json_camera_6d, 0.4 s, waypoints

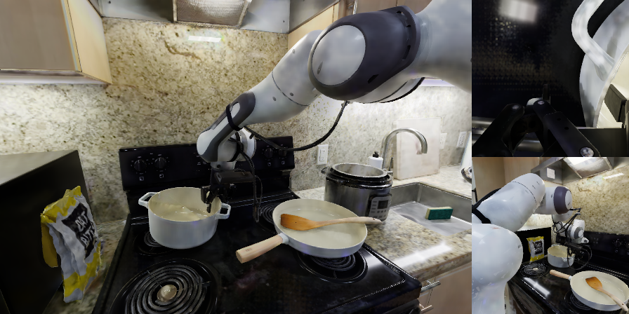R -75 199 763, -15 96 23, -84 0 -54, 60. Camera 424, -2 -97 -25
{"arm": {"position": [-0.075, 0.199, 0.763], "rotation": [0.522, 0.273, -0.808, -0.840, 0.003, -0.542], "gripper": 0.060}}

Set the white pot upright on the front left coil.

{"arm": {"position": [-0.077, 0.199, 0.763], "rotation": [0.522, 0.279, -0.806, -0.839, -0.004, -0.544], "gripper": 0.020}}
